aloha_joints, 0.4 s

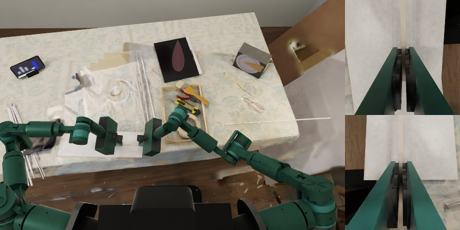R joints -52 104 54 -70 28 83 -30, 330 125 56, 2 50 -87, 100 -4 0, 4. L joints 20 49 -4 -116 -73 72 2, 334 234 50, -1 -26 -96, -100 3 0, 4. Camera 2 -15 1155, 40 -1 -92, -1 -100 1
[0.355, 0.863, -0.076, -2.029, -1.273, 1.265, 0.027, 0.05, -0.905, 1.822, 0.945, -1.227, 0.496, 1.442, -0.525, 0.05]

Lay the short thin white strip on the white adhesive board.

[0.413, 0.818, -0.123, -2.027, -1.261, 1.274, 0.086, 0.00, -0.859, 1.853, 0.905, -1.105, 0.520, 1.359, -0.520, 0.00]
